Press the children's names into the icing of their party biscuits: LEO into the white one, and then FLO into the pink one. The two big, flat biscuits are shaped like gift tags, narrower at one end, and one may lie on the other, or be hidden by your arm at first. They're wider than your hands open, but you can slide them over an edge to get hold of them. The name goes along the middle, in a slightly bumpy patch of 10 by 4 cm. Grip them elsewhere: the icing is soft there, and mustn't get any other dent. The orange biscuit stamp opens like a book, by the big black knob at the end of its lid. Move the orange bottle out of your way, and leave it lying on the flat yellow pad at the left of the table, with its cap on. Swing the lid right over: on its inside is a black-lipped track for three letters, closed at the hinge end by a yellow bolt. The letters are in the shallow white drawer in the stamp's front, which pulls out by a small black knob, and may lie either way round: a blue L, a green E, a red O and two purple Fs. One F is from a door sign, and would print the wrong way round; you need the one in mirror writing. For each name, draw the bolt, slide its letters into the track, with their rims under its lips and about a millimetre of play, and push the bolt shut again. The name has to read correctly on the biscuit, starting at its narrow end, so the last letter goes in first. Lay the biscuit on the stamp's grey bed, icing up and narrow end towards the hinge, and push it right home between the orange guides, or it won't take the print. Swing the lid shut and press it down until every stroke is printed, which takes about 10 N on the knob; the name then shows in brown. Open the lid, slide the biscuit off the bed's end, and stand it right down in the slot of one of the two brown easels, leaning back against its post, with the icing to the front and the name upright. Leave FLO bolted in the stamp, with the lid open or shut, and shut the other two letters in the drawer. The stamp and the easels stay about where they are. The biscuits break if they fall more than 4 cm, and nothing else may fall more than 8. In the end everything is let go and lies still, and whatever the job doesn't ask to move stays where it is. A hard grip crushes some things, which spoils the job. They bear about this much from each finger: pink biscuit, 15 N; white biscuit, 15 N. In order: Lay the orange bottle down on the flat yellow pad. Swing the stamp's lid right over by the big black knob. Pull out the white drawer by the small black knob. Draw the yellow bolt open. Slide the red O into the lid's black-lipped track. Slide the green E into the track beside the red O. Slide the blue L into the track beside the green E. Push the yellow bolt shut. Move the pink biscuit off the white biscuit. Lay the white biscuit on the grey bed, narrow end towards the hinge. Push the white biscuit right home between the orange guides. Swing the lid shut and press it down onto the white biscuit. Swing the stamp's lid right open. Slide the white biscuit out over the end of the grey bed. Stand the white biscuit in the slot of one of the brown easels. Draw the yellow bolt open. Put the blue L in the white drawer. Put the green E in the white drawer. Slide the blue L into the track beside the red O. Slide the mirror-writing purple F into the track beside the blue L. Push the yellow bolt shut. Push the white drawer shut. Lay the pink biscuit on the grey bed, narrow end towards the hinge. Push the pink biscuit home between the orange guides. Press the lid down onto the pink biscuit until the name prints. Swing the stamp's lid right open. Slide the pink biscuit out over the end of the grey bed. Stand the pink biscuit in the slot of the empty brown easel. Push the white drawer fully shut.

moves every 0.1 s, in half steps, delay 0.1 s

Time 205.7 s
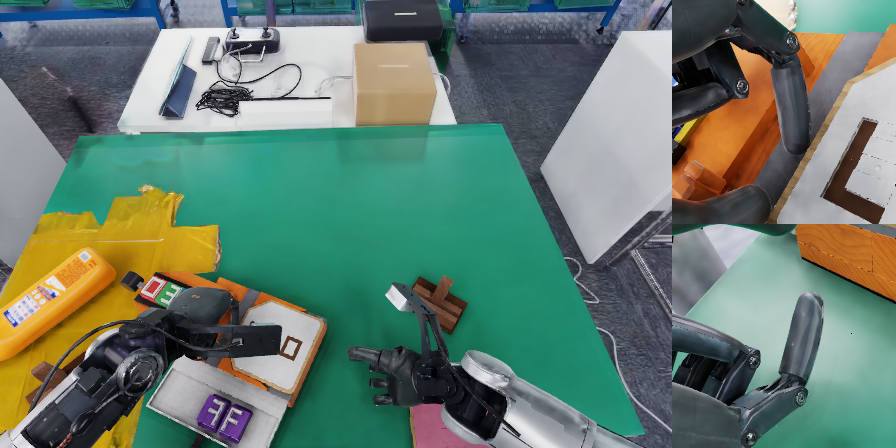C553 R508664302401510503511598515029e589617244 L455666312514599494461500408020e406620237

L530500487e530512485
L535502482e533512483
L537502480
L528502486
L517500492
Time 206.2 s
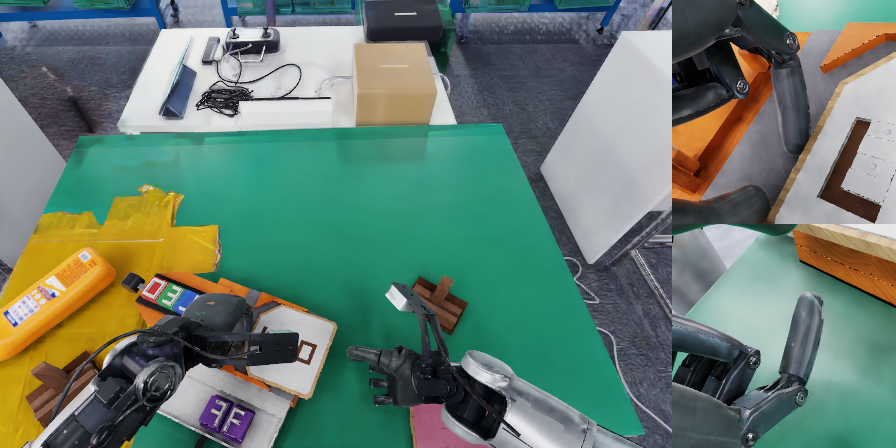C553 R508664302401510503511598515029e589617244 L461666310514599495461500408020e411622235

L507500496
Le513504493
Le513504493
L505500497
hold
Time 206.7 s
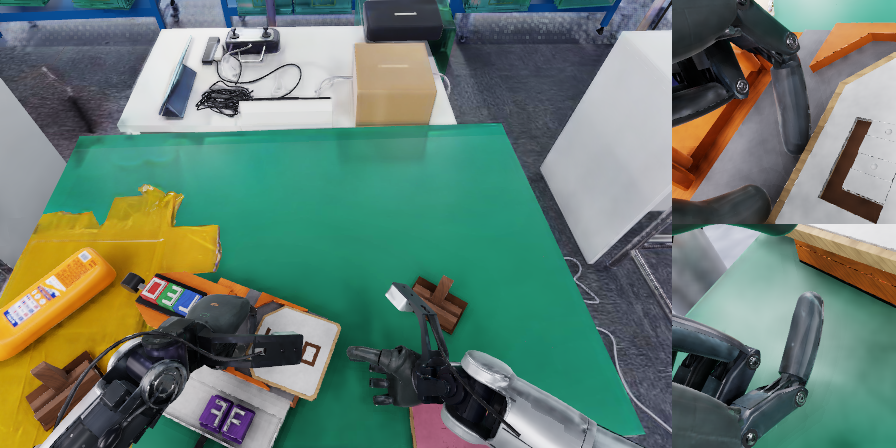C553 R508664302401510503511598515029e589617244 L462666309514599494461500408020e413622234

hold
hold
hold
hold
hold
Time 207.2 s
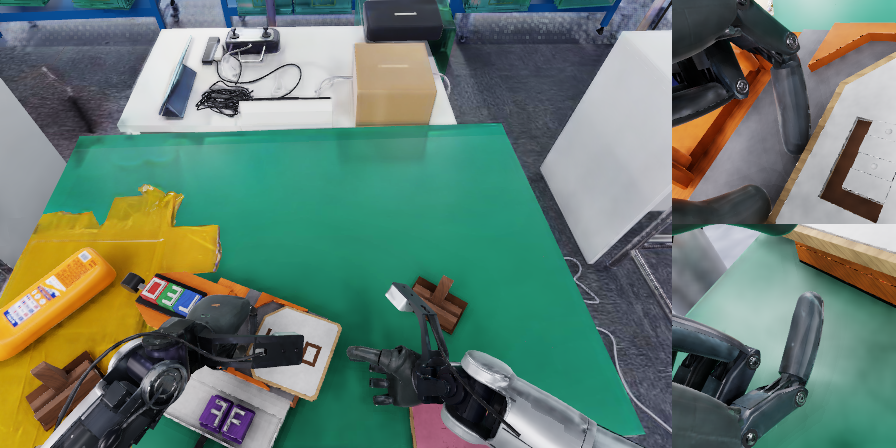C553 R508664302401510503511598515029e589617245 L462666309514599494461500408020e413622234

hold
R496476529484506503500 L496484501
R492454557467514507500 L493466504
R492460547483510506500 L479448507
R495486515 L467440509
L451456511523540509500e427482514
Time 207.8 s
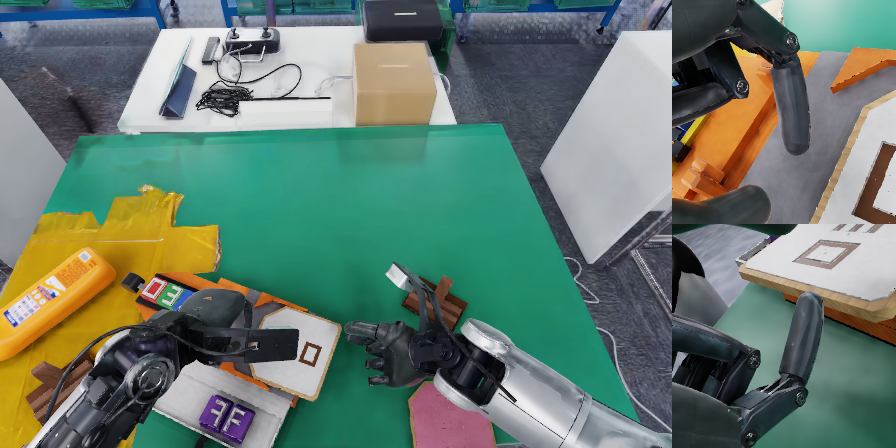C553 R507658309401508508508600501029e586615249 L459657310514599494461500408020e407620235

L443476510543582521500e373456528
L430496507540580526506
L430500507533568521506
L430506507530562518506
L432506507530562518505
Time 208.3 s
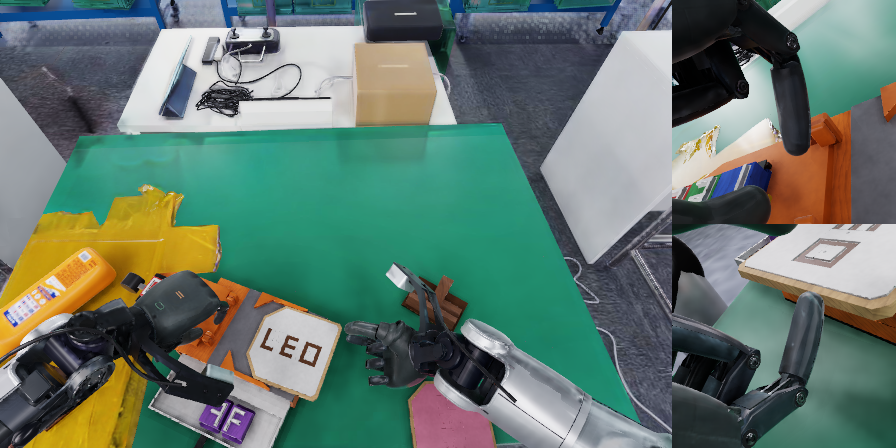C553 R507658309401508508508600501029e586615249 L444654311504597523411514457021e386610240

L434510506529558518506
L436512508528554516505
L448514505521540514500e472460520
L460516505515528511500e478464523
L478508505508514507500
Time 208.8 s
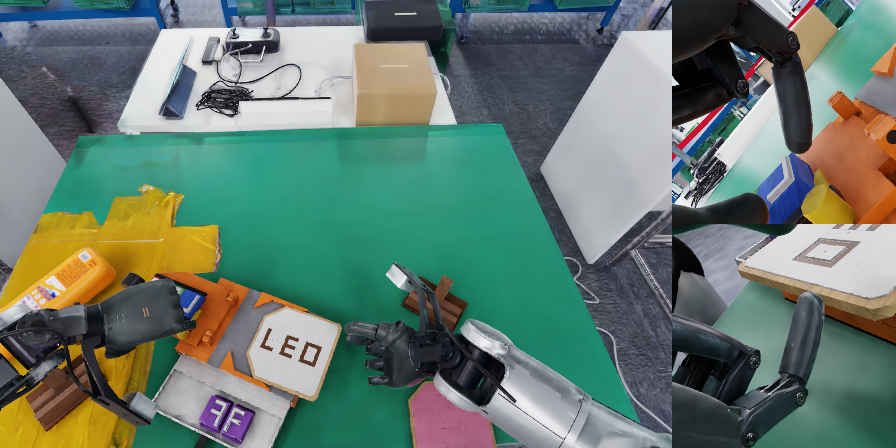C553 R507658309401508508508600501029e586615249 L432657312508590542400508502025e376601244

L491504504
hold
Le493488508
Le493488508
L495498503
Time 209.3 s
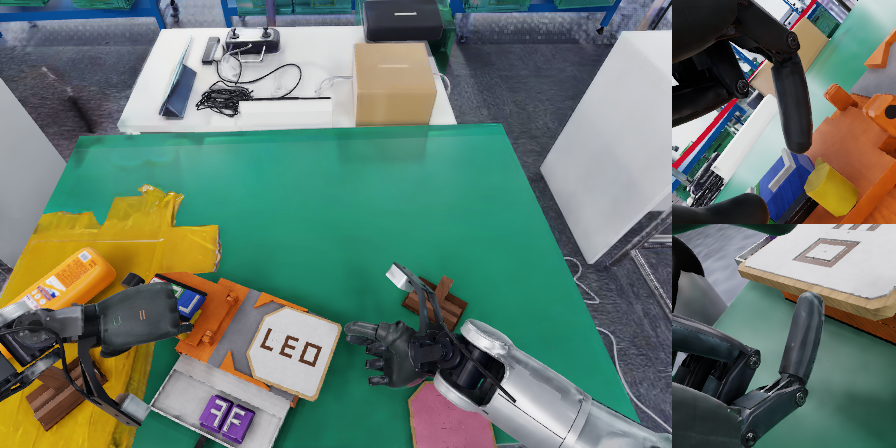C553 R507658309401508508508600501029e586615249 L431657312507590542400506504025e375599245

hold
hold
hold
hold
hold
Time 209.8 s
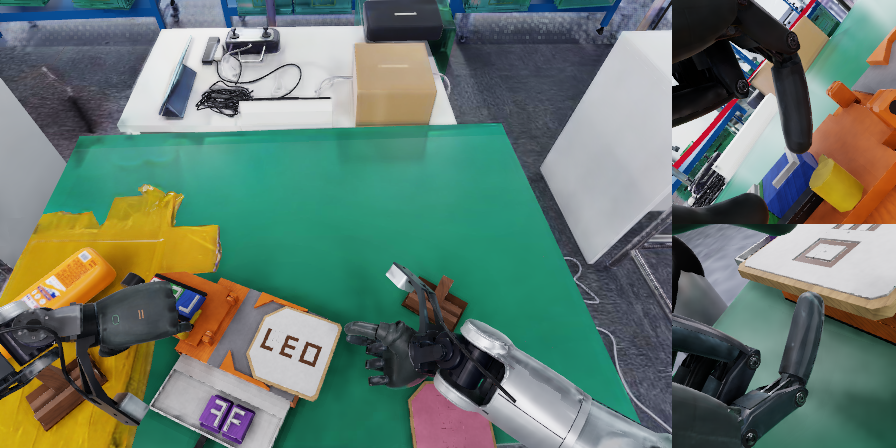C553 R507658309401508508508600501029e586615249 L431657313507590542400506503025e375599246

hold
hold
R500516500502500500500
R500534502
R494546501500498498500
R486546503
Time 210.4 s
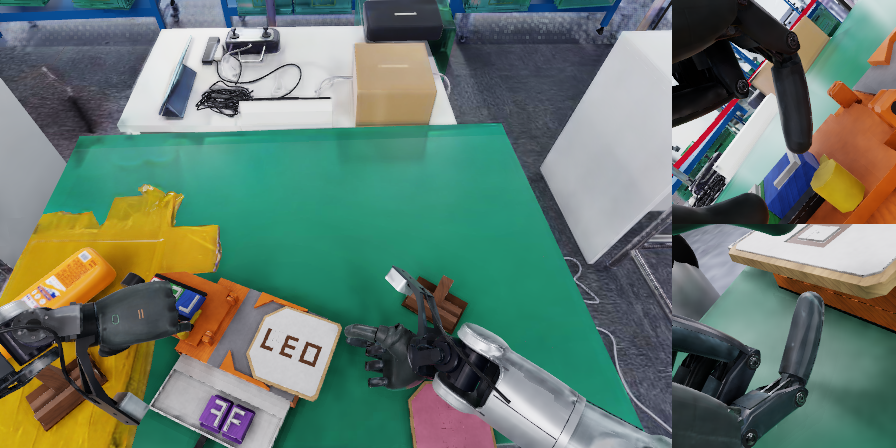C553 R507664309401509507509600502029e584616249 L431657313507590543400506503025e375598246

R472524504
R462504504
R456492505
R456490503e461504500
R476492503500500500489e477506497
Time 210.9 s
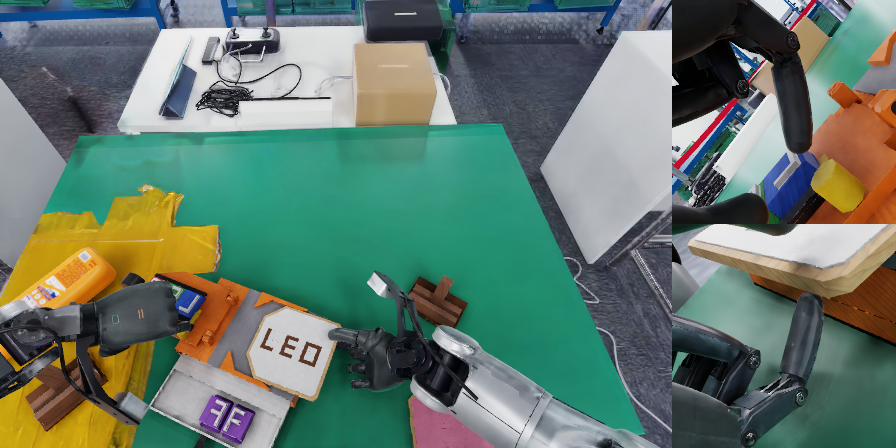C553 R498667310401510506510599502029e576617250 L431657313507590543400506503025e375598246

R496496501498502502489
R507500503
R504500501
R503498503
R505498503
R505498503
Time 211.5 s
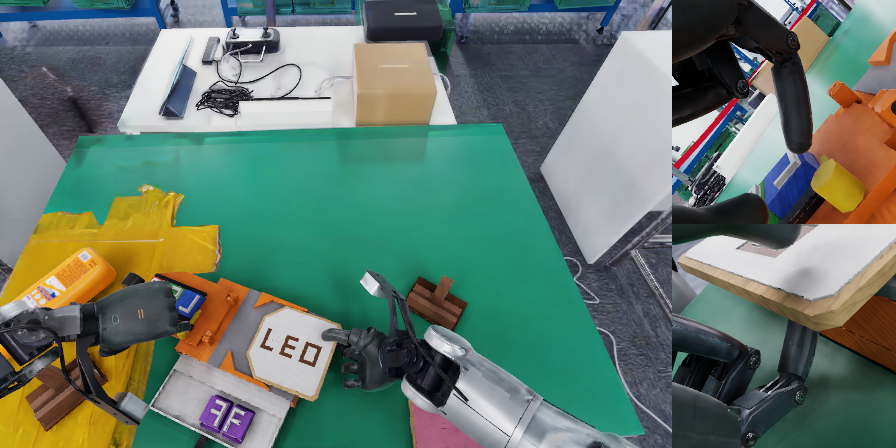C553 R497666310401509507509600502022e574617249 L431657313507590543400506503025e375598246

R502500502
hold
hold
R500502500
R500506500
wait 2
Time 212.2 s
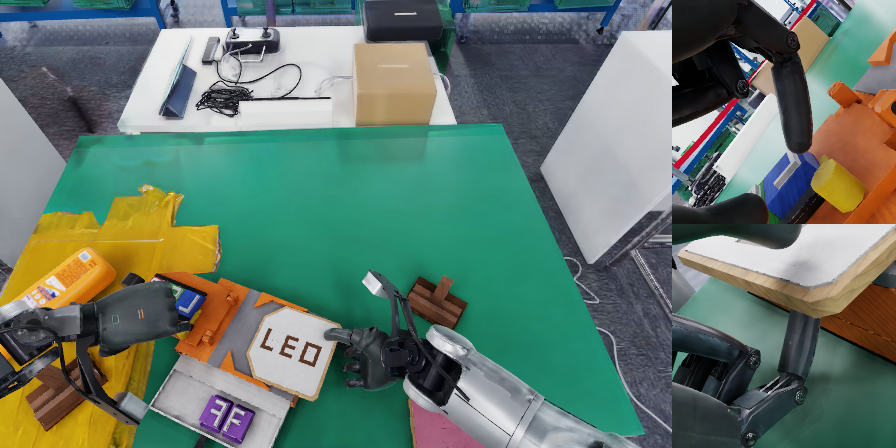C553 R498667310401509507509600502022e574617249 L431657313507590543400506503025e375598246

R496498499500498500488
R496498499500498500488
hold
hold
hold
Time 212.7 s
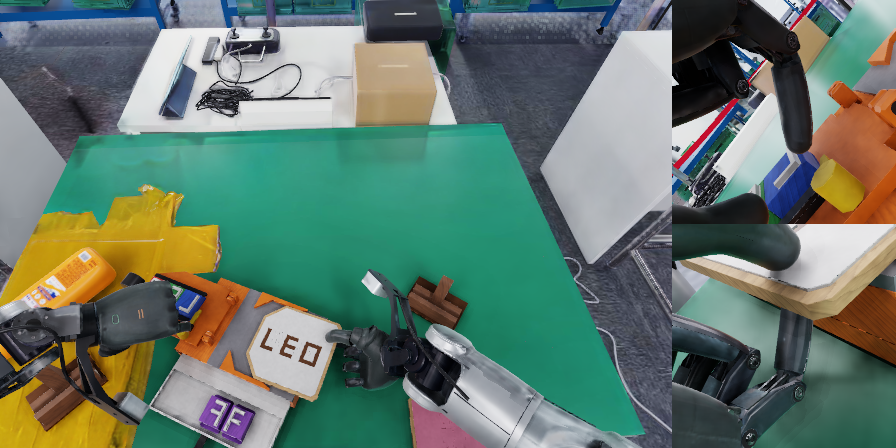C553 R498667311401509507509600502008e576617249 L431657313507590543400506503025e375598246

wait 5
R528476488
R556452476
R573456476
R575470486
R598474489517506492500
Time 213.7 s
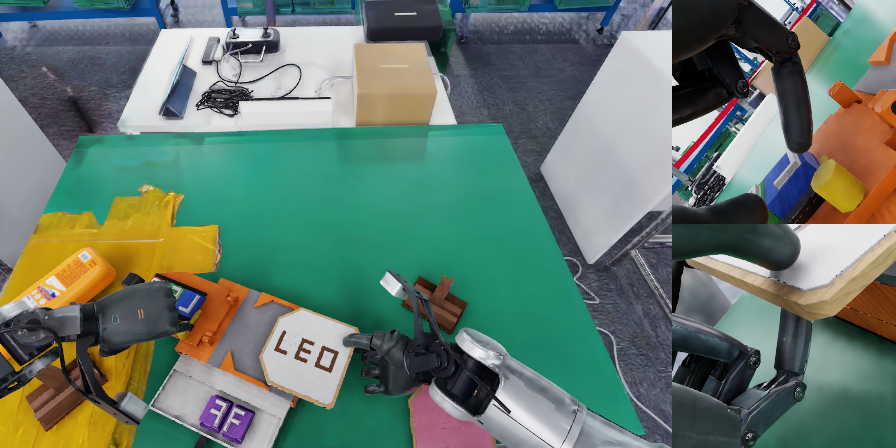C553 R508658305401508506508600501009e589616245 L431657313507590543400506503025e375598246

R623474492532508485500
R628478513546514476500
R615476532557516469500
R603474539558516467500
R599474540558516467500
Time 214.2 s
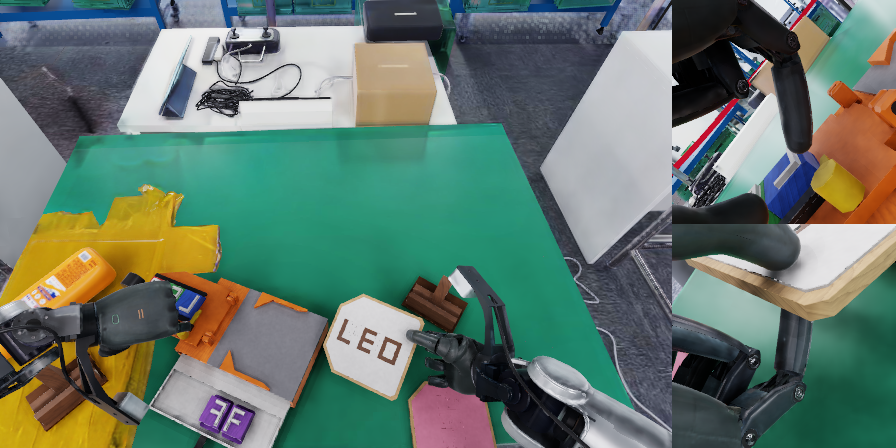C553 R536652309406523523531586541009e607611236 L431657313507590543400506503025e375598246

R595476541553514472500
R593476543549512473500e515500466
R586478549549514471500e500510469
R578482551548516475500
R562484552544512476500
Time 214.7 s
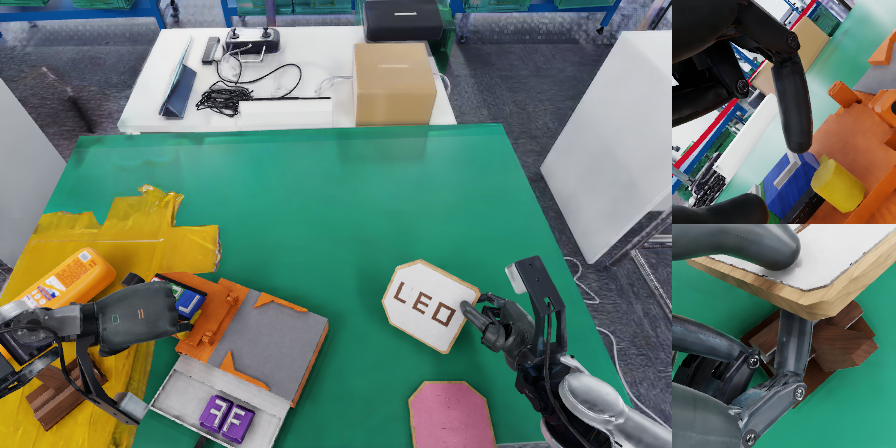C553 R557646321416530546555548569009e610611230 L431657313507590543400506503025e375598246

R555486556542512477500
R534486544530508485500e467524501
R520492528516506490500e468524495
R508498509504504499500
R499500496497500503500
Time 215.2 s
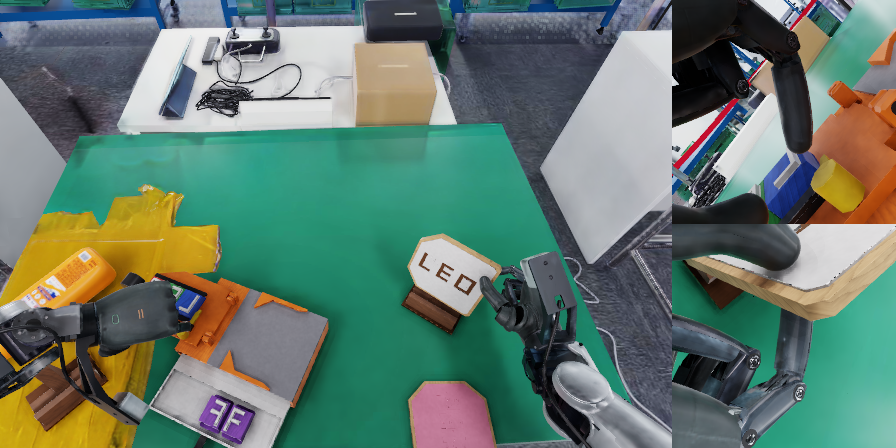C553 R564644329423529556563525573009e605614230 L431657313507590543400506503025e375598246

R499496496
R504494501e496504493
R507496503e494504493
R507496503
R507496503
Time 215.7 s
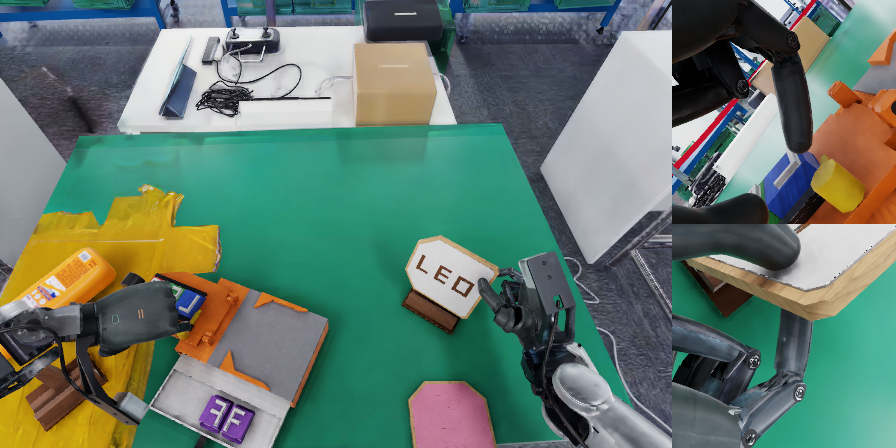C553 R563645328422529555562528573009e604615229 L431657313507590543400506503025e375598246

R507494503
R507496503
R504496501
hold
hold
hold
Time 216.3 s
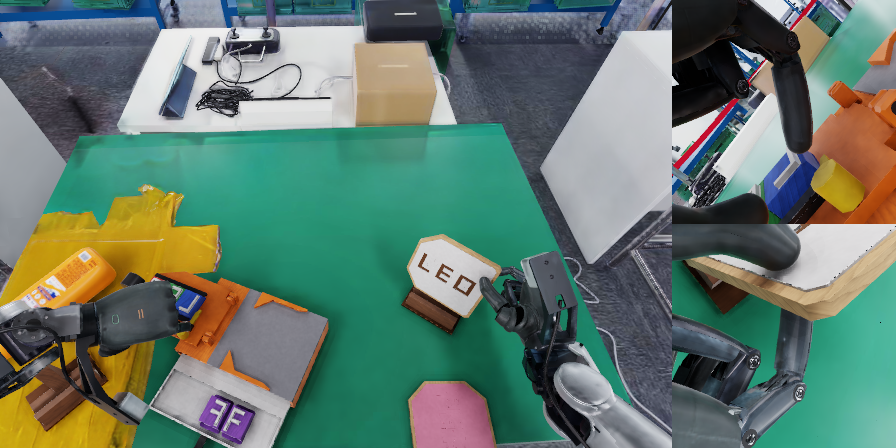C553 R564644329422529556563527573008e604615230 L431657313507590543400506503025e375598246

hold
R510516516498498500500
R518532535498494498500
R509532523
R496526501
R488524490e477516491
R490520490e479516488
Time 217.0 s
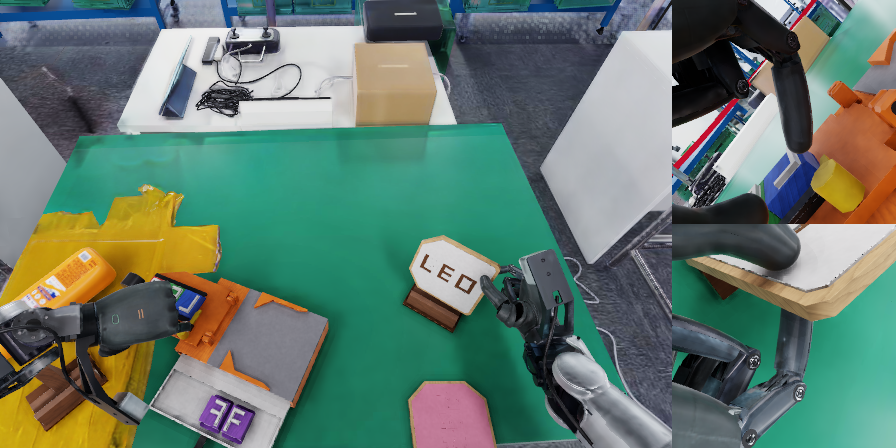C553 R566650332421531553561526575008e601616233 L431657313507590543400506503025e375598246

R492516491
R492514493
R493514495
R493514495
R493510495
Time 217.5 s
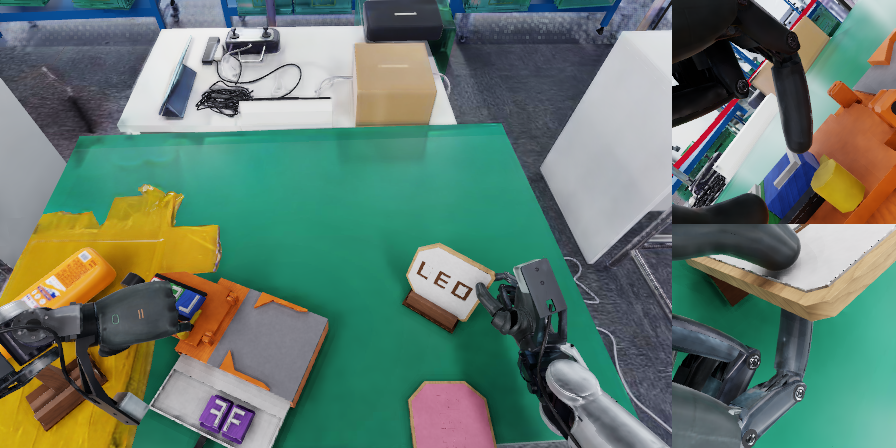C553 R565654331421530554561527574008e598618231 L431657313507590543400506503025e375598246

R493506497
R494504499
R496502499
R496500499e490506494
R496500499e490506494
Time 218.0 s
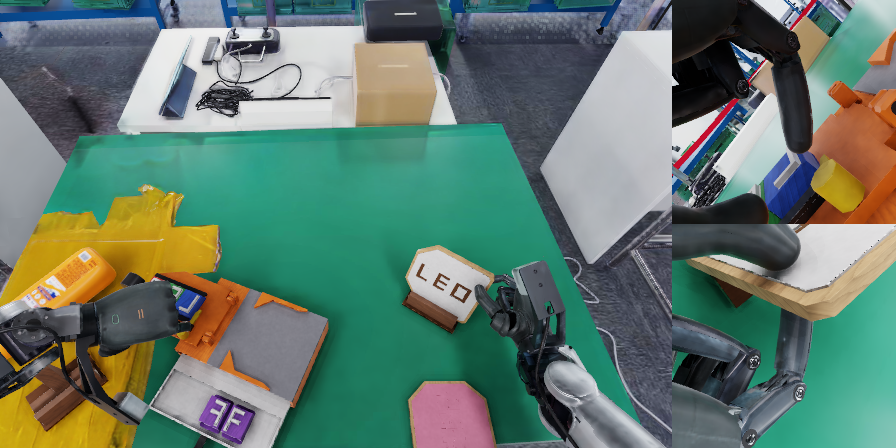C553 R565654330421531553561527575008e598618231 L431657313507590543400506503025e375598246

R496502499500502502527
R498500500500500502527
R498502500500500500512
hold
hold
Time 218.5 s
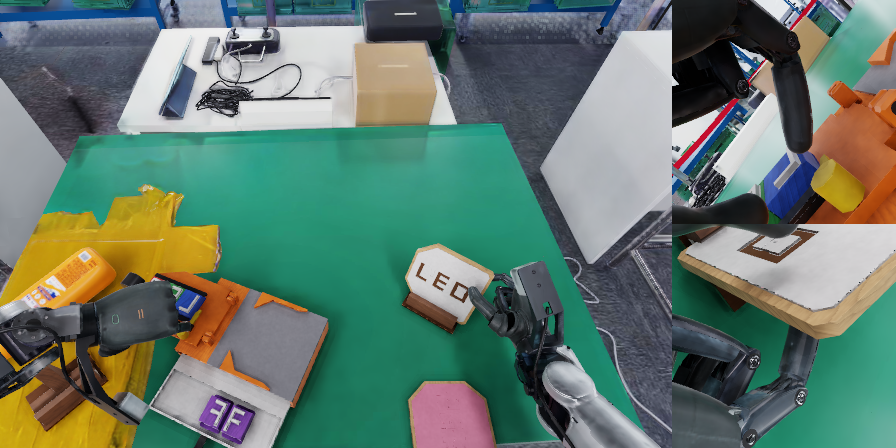C553 R564654330421530554561527574028e597619231 L431657313507590543400506503025e375598246

hold
hold
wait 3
R528502488 L515524501
R554504476 L531548501
R561494450 L524542497
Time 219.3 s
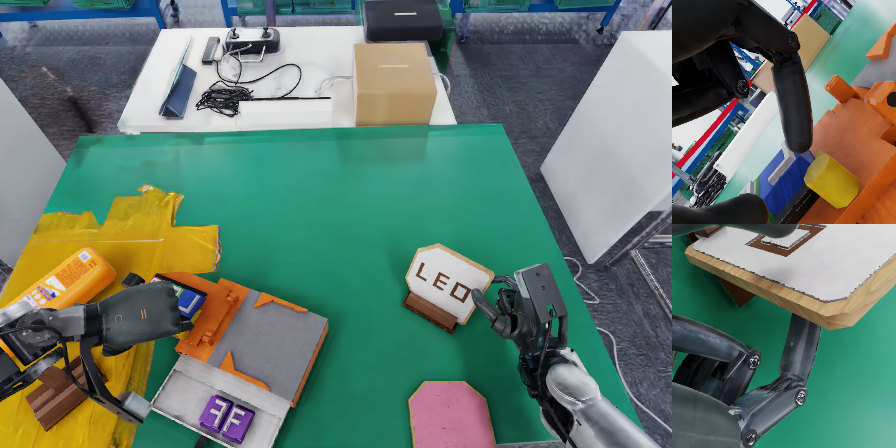C553 R569655328421529554561527574028e600618226 L433661313507590543400506503025e376599247

R548480430 L503522495e505494513
R508458404500500500507 L496506499e495484513
R473440387500500498507 L496496501
R465454415498498500507
R482476453498498500505e494500446
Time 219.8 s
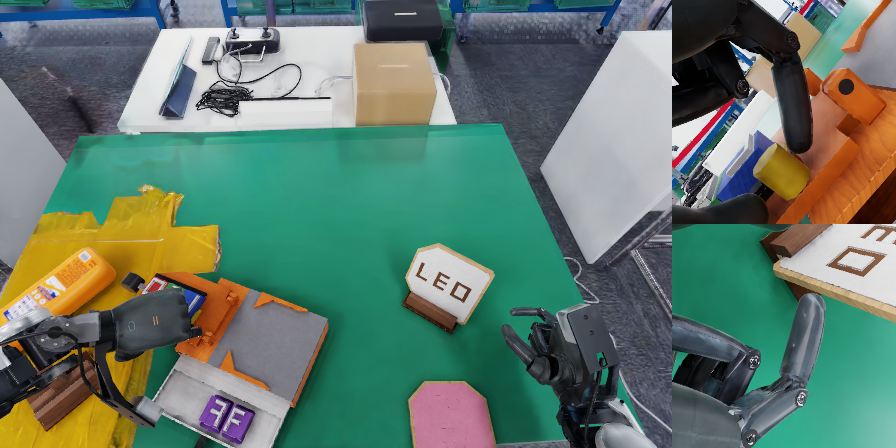C553 R569645306421530554561528574033e609614211 L433663313507590543400506503025e378599249

R496492489e477514470 L500500500498500498473
R501506506 L500500500498500498473
R504504509 L500500500500500500487
R501498506 L500500500500500500487
L500500500500500500487
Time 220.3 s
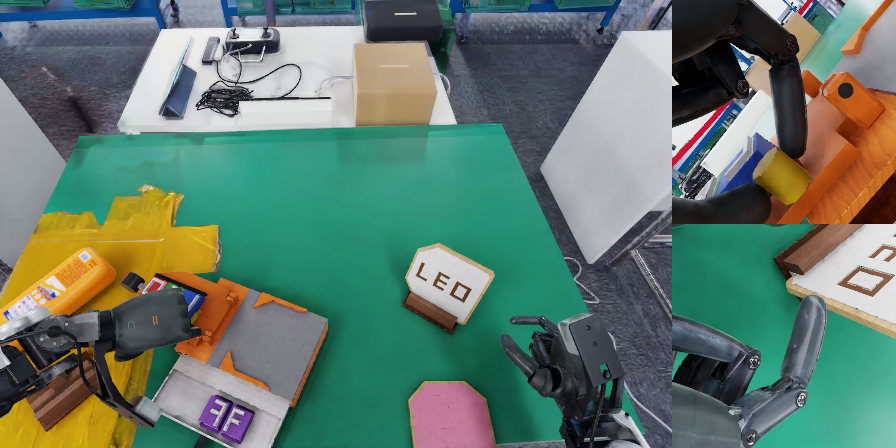C553 R569644306421530554561527574034e608614206 L433663313508590542400507504017e378599248

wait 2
L492500481
L483500461
L484500465
L491500477
L495500487
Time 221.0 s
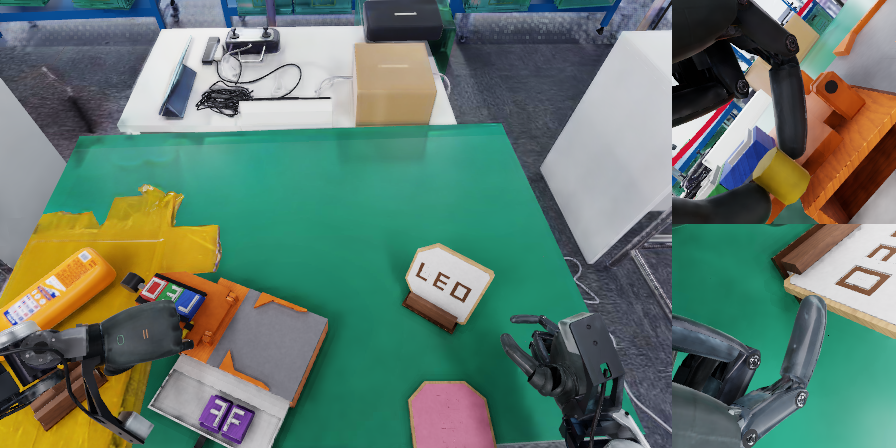C553 R569644306421530554561527574035e608614206 L431663307508590542400507503017e374598245

L496500493
L500500498
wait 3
L500500500500500500517
L500500500500500500517
L500500500500500500513
